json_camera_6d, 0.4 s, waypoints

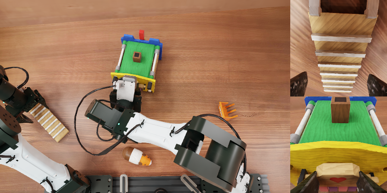R -48 -39 741, 17 -71 68, 98 15 -9, 43. L -391 62 776, 27 52 81, 68 -70 22, 72. Camera 786, -4 -33 -94
{"right": {"position": [-0.048, -0.039, 0.741], "rotation": [0.040, -0.684, -0.728, 0.984, 0.154, -0.090], "gripper": 0.043}, "left": {"position": [-0.391, 0.062, 0.776], "rotation": [-0.678, -0.499, 0.541, 0.684, -0.697, 0.215], "gripper": 0.072}}

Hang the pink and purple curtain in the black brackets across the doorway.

{"right": {"position": [-0.046, -0.037, 0.746], "rotation": [0.028, -0.697, -0.717, 0.984, 0.147, -0.104], "gripper": 0.000}, "left": {"position": [-0.391, 0.061, 0.775], "rotation": [-0.678, -0.497, 0.541, 0.685, -0.694, 0.221], "gripper": 0.072}}
